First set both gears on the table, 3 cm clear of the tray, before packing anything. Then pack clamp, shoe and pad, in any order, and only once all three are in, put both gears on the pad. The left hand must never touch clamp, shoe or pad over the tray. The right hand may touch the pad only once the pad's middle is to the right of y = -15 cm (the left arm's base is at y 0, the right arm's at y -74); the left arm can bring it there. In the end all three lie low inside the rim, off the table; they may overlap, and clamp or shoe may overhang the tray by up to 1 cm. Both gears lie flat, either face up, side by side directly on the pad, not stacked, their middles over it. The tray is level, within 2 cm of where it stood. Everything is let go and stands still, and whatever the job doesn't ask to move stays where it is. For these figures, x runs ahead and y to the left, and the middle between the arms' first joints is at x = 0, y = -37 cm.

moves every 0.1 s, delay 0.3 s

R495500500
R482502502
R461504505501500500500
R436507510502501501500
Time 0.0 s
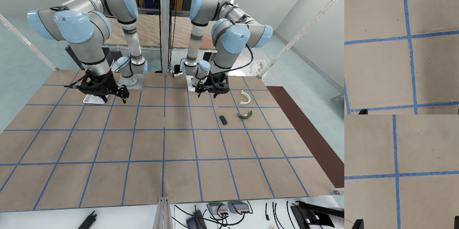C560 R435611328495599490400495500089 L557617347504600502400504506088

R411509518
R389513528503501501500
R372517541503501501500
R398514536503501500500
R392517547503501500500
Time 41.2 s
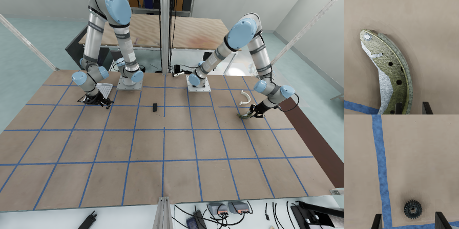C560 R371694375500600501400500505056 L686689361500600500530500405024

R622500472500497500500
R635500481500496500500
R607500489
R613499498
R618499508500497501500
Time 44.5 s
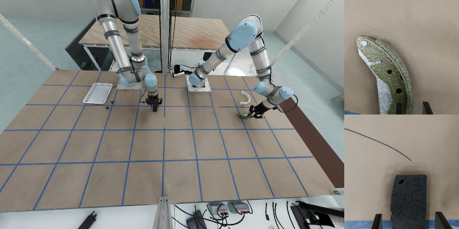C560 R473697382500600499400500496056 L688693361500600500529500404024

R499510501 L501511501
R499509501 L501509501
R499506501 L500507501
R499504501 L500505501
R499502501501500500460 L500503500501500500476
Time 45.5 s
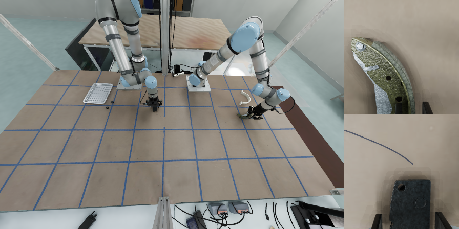C560 R472701383500600500400500496046 L688697362500600500529500404011

R500488500500500500460 L500489500500500500491
R500484500500500500460 L500485500499500500491
R501482499 L501482499
R501481499 L501481499
R501485499 L501484499
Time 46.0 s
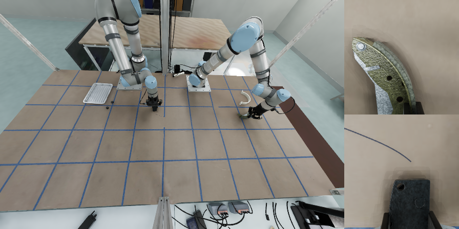C560 R472699383500600501400500496040 L688695362500600501529501404008

R501489499 L501488500
R501493499 L501492500
R501496499 L501495500
R501498499 L501496500
R500499500 L501497500
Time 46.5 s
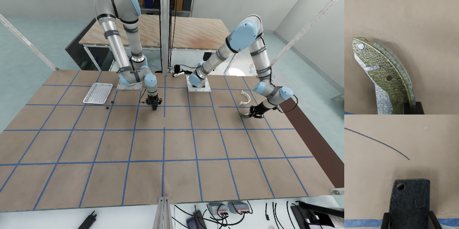C560 R472695383500600501400500496040 L688692362500600500529500404008

L501497500
L501498500
hold
hold
hold
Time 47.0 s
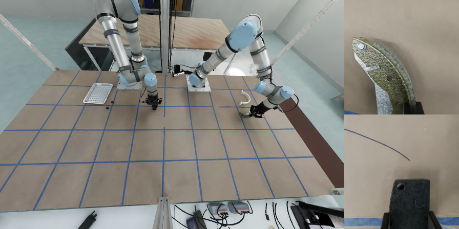C560 R472694383500600500400500496040 L688691362500600500529500404008

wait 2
R498501498
R490500494
R478499488
R462498480
R445497474
R428496470
R412496468500501500490
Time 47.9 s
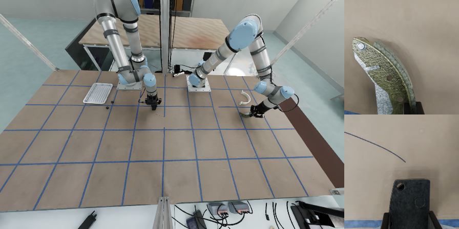C560 R468695380500600500400500496040 L688691362500600500529500404008

R397496470
R384495474
R374495482500502500490
R366495491
R396496497
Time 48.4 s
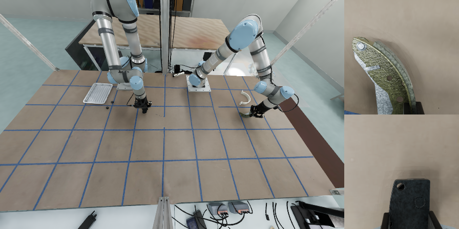C560 R445694371500600500400500496040 L688691362500600500529500404008

R393497507
R391497516500502500490
R382497527
R377498539
R405498534
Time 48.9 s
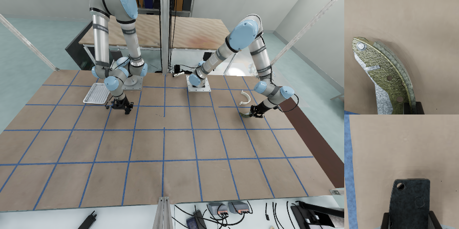C560 R406693370500600501400500498040 L688691362500600500529500404008

R408499543
R413499550500501500490
R412499560
R414500568500502500490
R421500573
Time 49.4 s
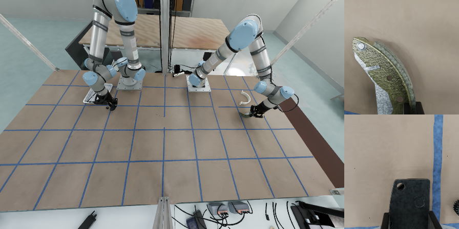C560 R378692379500600501400500499040 L688691362500600500529500404008

R431501574
R441501572
R452502568500502500490
R462502561
R470502552
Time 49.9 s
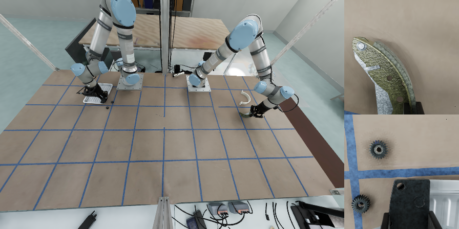C560 R353692399500600501400500500040 L688691362500600500529500404009

R478501542
R485501530
R491500520
R495500511
R498500506
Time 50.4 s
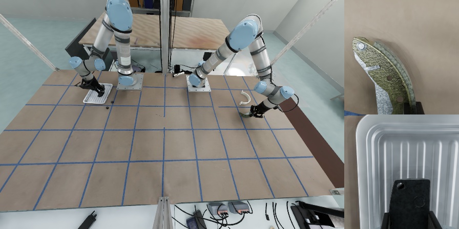C560 R343693415500600501400500502040 L688691362500600500529500404009

R499500503
hold
hold
hold
L497500497
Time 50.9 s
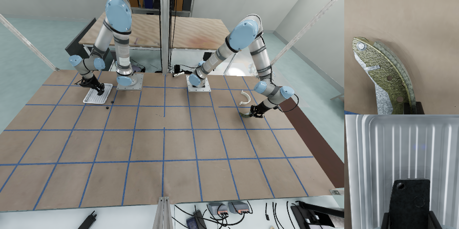C560 R342693418500600501400500502040 L688691362500600500529500404009

L486500488500502500491
L470500474501505500491
L449500458501510500491
L425501442501514500491
L400501430500518500491
L416501443500515500491
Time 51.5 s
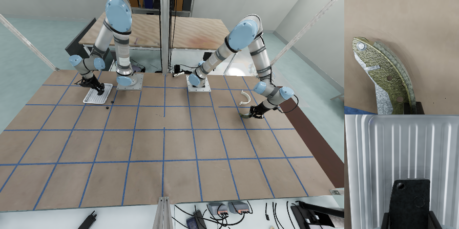C560 R342693418500600501400500502040 L682691356500600500525500403009

L396501439500517500491
L374501437500520500491
L395501451500517500491
L369501449500520500491
L401501465500515500491
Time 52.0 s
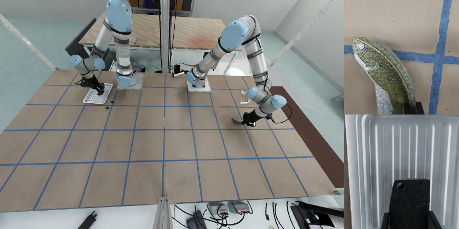C560 R342693418500600501400500502040 L657691338500600500510500401009

L372500465500519500491
L401500476500515500491
L367500477500520500491
L397500485500515500491
L363500490500520500491
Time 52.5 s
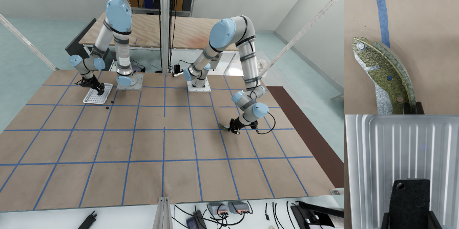C560 R342693418500600501400500502040 L619691324500600500489500401009

L394500495500516500491
L360500504500521500491
L392500506500516500491
L360500517500520500491
L393500516500516500491
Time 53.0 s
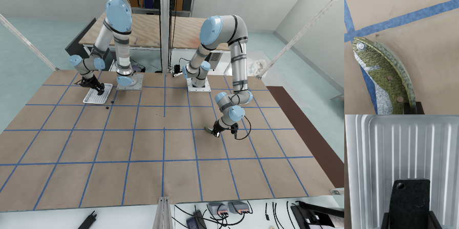C560 R342693418500600501400500502040 L582691320500600500471500404009

L364500531500520500491
L397500527500516500491
L371500543500520500491
L402500536500515500491
L380499553500519500491
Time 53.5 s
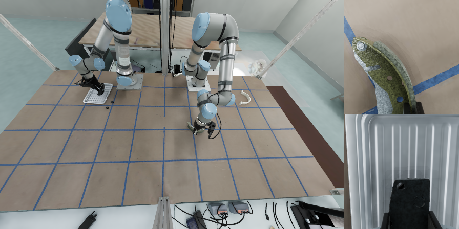C560 R342693418500600501400500502040 L549691324500600500455500411009

L410499543500514500491
L391499560500518500491
L382499576500520500491
L404500565500517500491
L400500577500518500491
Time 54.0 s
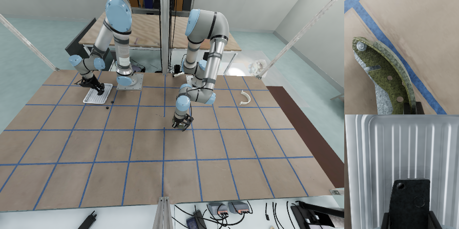C560 R342693418500600501400500502040 L516691337500600500440500420009

L405500583500519500491
L407499588500519500491
L416499586500518500491
L432499576500515500491
L451499558500511500491
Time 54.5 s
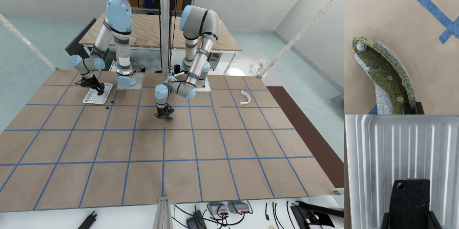C560 R342693418500600501400500502040 L485691359500600500425500433009

L469500538500507499491
L483500523500504499491
L492500512
L496500505
L499500502
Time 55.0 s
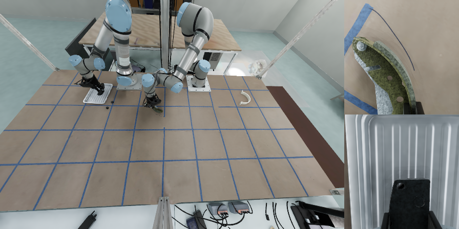C560 R342693418500600501400500502040 L468691377500600500417500444009

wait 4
R500504500499501500490 L500504500
R500508500499502500490 L500507500
R500512500 L500509499
R501515500 L500511499
R501512500 L500510500
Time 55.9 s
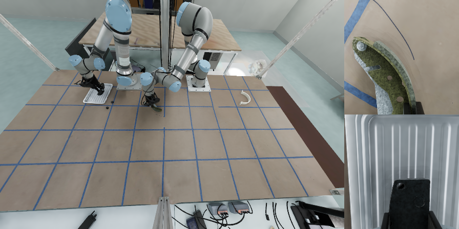C560 R342694418500600500400500502040 L467691378501600500417501444009

R501512500 L501511500
R501512500 L501512500
R501511500 L501510501
R501510500 L501509500
R501508500 L501508500
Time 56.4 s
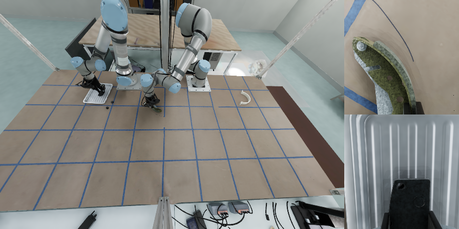C560 R342697418500600500400500504040 L466694378501600500417501444009

R501506500 L501506500
R501504500 L501504500
R501503500500500500514 L501503500500499500514
R501502500500500500511 L501502500500499500509
R500498500500500500511 L501498500500499500509
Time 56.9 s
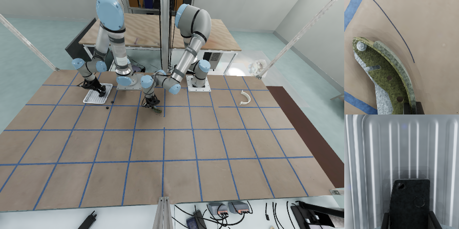C560 R342699418500600500400500504040 L467696378501600500417501444009

R500494500500500500511 L500494500500499500509
R500489500500500499484 L500490500500500500511
R500485500500500500472 L500485500500500500507
R499482500500500500473 L500482500500500501508
R499481500500500500473 L499480499500500501508
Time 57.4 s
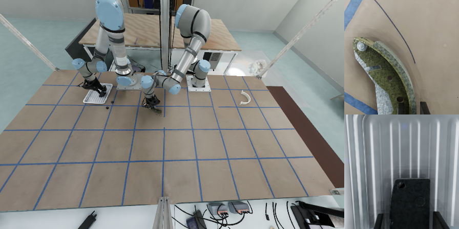C560 R342699418500600500400500504051 L467696378501600500417501444017

R499485500500500500484 L499484500
R499489500 L499488499
R499493500 L499492499
R499496500 L499495499
R499498500 L499496499
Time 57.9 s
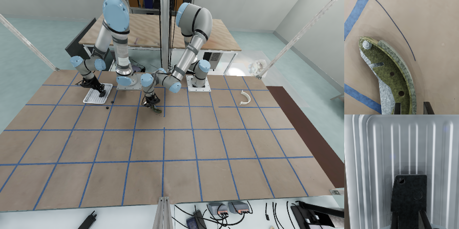C560 R342695418500600500400500504024 L467692379500600501418501443026

L499497500
L500497500
hold
hold
hold
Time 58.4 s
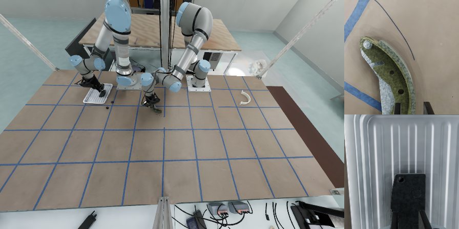C560 R342694418500600500400500504024 L467691378500600500417500443026

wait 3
L502501497
L508501490500497500500
L519501478500494500500
L532501464500490500500
L548501450500486499500
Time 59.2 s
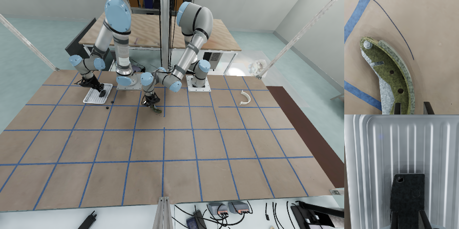C560 R342694418500600500400500504024 L467690377500600500418500443026

L565501436500482499500
L582500425500477499500
L601500418500473500500
L583500436500478500500
L597500434500476500500
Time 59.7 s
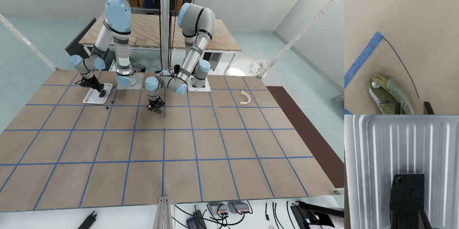C560 R342694418500600500400500504024 L480691364500600500426500433026

L612500433500473500500
L592500447500478500500
L613500445500474500500
L633500447500470500500
L610500459500476500500
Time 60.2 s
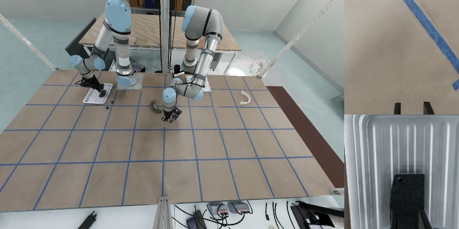C560 R342694418500600500400500504024 L510690343500600500446501416026

L633500461500471500500
L599500474500479500500
L624499476500474500500
L649499483500469500500
L624499488500474500500
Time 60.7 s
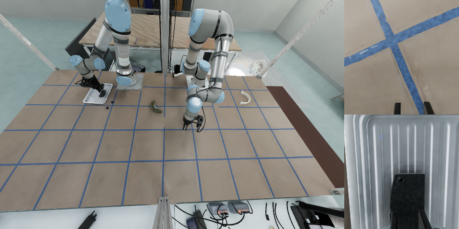C560 R342694418500600500400500504024 L548690329500600501473501404026

L647499497500469500500
L608500502500477500500
L631500512500472500500
L651499525500467500500
L625499524500473500500
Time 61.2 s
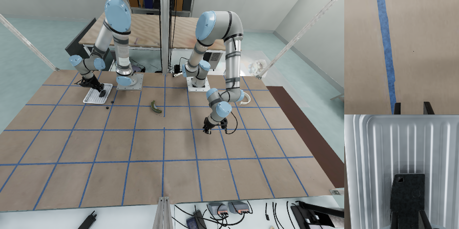C560 R342694418500600500400500504024 L588690326500600501501501400026

L641499538500469500500
L603499531500477500500
L619499546500472500500
L632499562500468500500
L608499554500474500500
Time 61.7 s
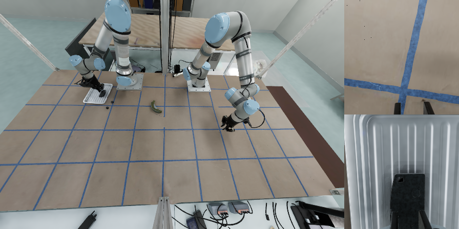C560 R342694418500600500400500504024 L624690333500600501528501404026

L618499570500471500500
L584499554500479500500
L594499569500475500500
L599499584500472499500
L580499570500477499500
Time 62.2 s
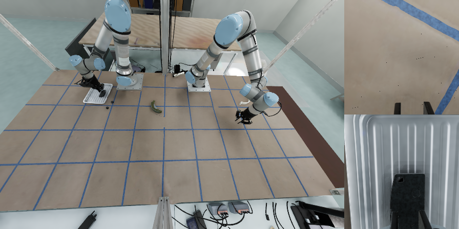C560 R342694418500600500400500504024 L658689350499600501554501416026

L583499583500474499500
L581499592500473500500
L581499602500471500500
L562499582500477500500
L556499583500478500500
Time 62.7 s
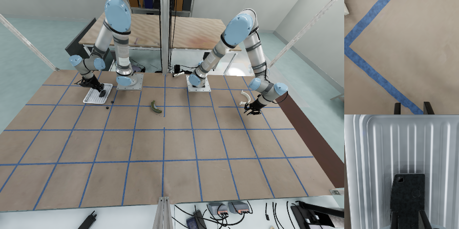C560 R342694418500600500400500504024 L684689372500600500573500432026

L548500580500479500500
L543500579500480500500
L538500574500482500500
L530500563500485500500
L521500547500489500500
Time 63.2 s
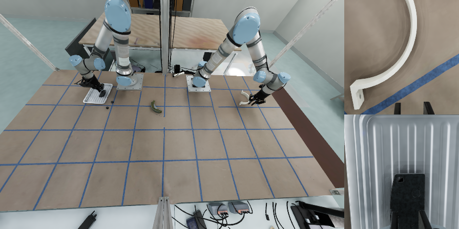C560 R342694418500600500400500504024 L702689399500600500588500452026

L513500531500492500500
L507500518500495500500
L503500509
L501500504
hold
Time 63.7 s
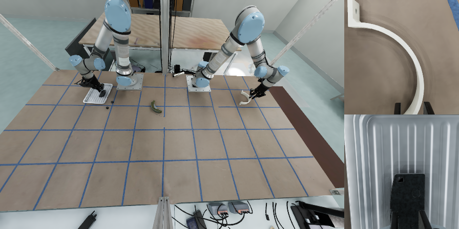C560 R342694418500600500400500504024 L710689414500600500593501464026

hold
hold
R501499498
R503499493500499500500
R507498486500498500500
